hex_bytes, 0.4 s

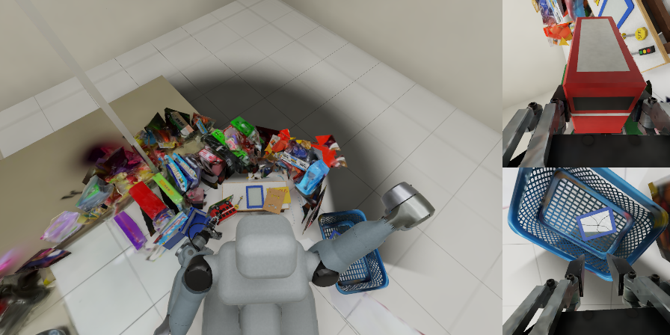R 593 1263 276, 1 100 0, -67 0 74, 29. L -180 1316 405, 42 37 83, -37 90 -22, 50. Camera 1647, 0 88 47, 100 1 0

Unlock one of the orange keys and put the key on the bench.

72BA287D97D87957D3CD28597C088B88A80F9CDE9B
